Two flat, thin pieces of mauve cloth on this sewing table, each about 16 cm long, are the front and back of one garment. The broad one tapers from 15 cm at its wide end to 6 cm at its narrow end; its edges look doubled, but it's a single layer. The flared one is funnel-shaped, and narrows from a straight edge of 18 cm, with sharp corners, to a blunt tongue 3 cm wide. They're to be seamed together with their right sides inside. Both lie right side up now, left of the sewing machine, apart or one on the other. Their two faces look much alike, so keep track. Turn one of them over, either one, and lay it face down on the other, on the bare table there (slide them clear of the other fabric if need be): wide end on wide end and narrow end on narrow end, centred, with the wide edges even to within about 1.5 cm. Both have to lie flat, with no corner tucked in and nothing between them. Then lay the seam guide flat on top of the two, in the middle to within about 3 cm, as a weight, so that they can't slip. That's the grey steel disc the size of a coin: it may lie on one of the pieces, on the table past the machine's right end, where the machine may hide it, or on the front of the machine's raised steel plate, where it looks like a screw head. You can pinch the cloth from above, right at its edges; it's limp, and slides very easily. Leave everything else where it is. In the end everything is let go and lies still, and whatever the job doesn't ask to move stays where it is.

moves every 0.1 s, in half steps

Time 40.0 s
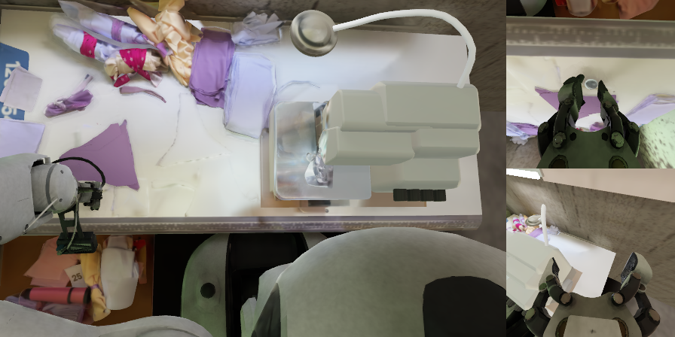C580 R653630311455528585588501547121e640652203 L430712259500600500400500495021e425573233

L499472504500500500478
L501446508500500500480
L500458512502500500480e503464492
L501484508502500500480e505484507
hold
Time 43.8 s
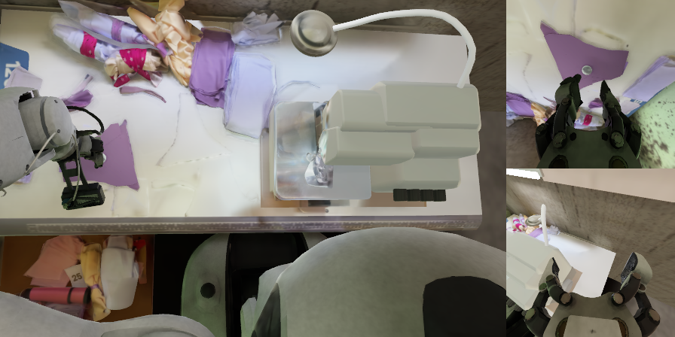C580 R653630311455528585588501547121e640652203 L432696280500600499402500482033e429566237

L446408505502498500505
L442410505
L440412504
L439412504
L461446506
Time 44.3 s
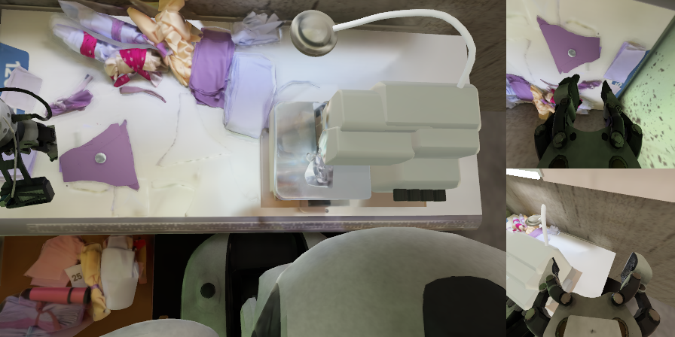C580 R653630311455528585588501547121e640652203 L419675280501600500402501481036e427556225

L483480505
hold
hold
hold
hold
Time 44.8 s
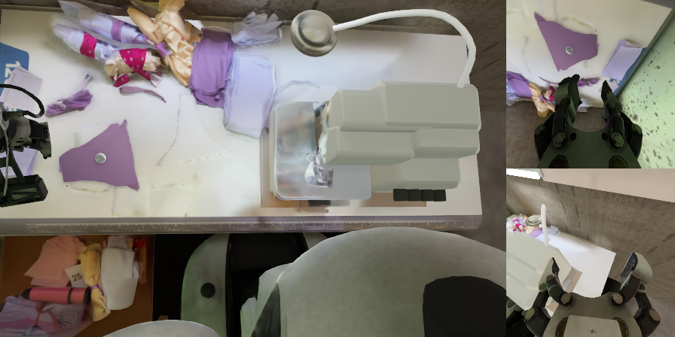C580 R653630311455528585588501547121e640652203 L418673281500600500402500481036e427555224

hold
hold
hold
hold
hold
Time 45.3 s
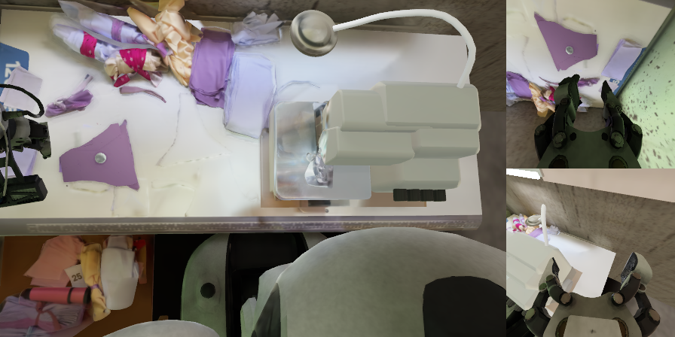C580 R653630311455528585588501547121e640652203 L418673281500600500402500481036e427555224

hold
hold
hold
hold
hold
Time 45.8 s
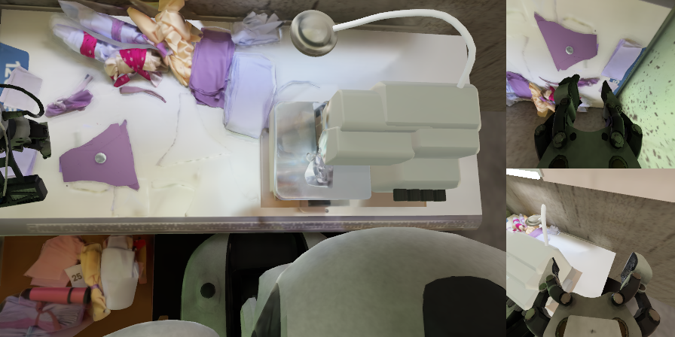C580 R653630311455528585588501547121e640652203 L418673281500600500402500481036e427555224

done
